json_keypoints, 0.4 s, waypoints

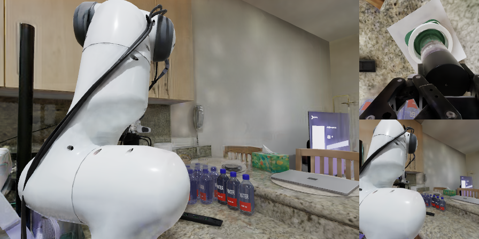R 272 526 214, 0 0 -100, -49 87 0, 52. Camera -79 -286 417, 62 79 3, 79 -62 -3
{"arm": {"points": [271.8, 526.9, 334.5, 289.5, 495.1, 214.6, 254.4, 557.7, 214.4]}}

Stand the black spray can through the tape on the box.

{"arm": {"points": [269.5, 522.6, 330.2, 277.5, 507.9, 210.4, 262.1, 535.6, 210.1]}}
